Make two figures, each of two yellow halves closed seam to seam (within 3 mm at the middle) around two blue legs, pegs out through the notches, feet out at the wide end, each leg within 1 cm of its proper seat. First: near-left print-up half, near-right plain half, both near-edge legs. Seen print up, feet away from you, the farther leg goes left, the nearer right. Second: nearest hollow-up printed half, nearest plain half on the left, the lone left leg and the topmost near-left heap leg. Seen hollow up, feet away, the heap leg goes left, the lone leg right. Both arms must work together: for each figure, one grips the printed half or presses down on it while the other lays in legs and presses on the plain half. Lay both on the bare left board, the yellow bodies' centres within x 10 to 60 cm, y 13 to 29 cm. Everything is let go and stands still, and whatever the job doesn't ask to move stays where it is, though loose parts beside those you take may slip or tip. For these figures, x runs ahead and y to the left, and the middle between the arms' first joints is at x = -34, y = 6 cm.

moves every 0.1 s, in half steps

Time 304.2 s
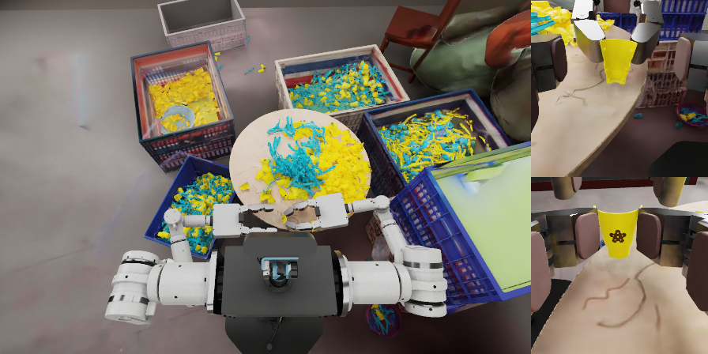C563 R524827363404525491491501600033e641800294 L508822361598516509509500400102e429803277

Le447512486
Le447512486
R506506503501500504500 L500500500500500500500
R510512505501500510500
R507514502500502508500 Le475506493
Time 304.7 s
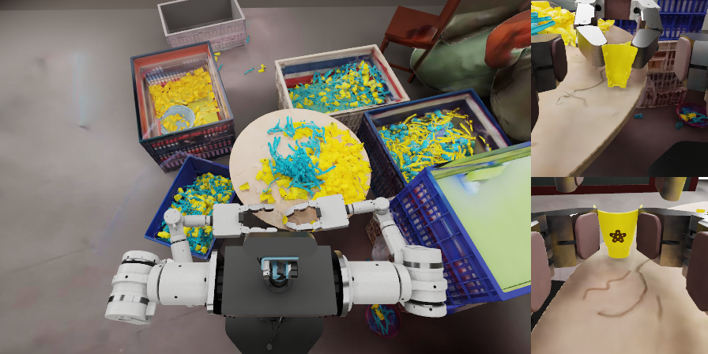C563 R525829364403522491491500600032e640800294 L508822362598516509509500400102e429804277

R501512499 Le472506490
R501508501 Le471508491
R504506502 Le469508490
R508504500502500493500 Le467508490
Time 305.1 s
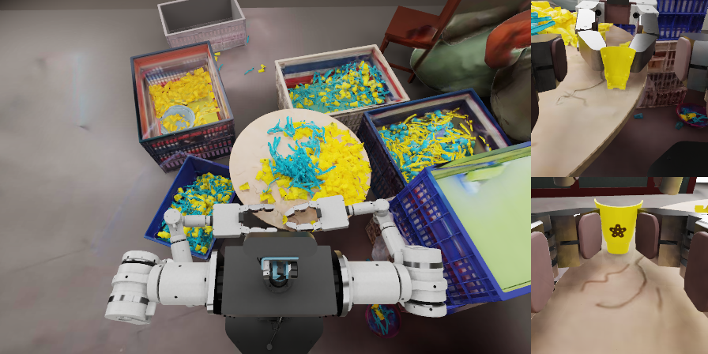C563 R525831364403521491491500600032e640800293 L508822362598516509509500400102e429804277

R511504501502500487500 Le467508490
R520502501501498483500 Le467508490
R525502501502498482500 Le467508490
R525504504504500483500 Le467508490
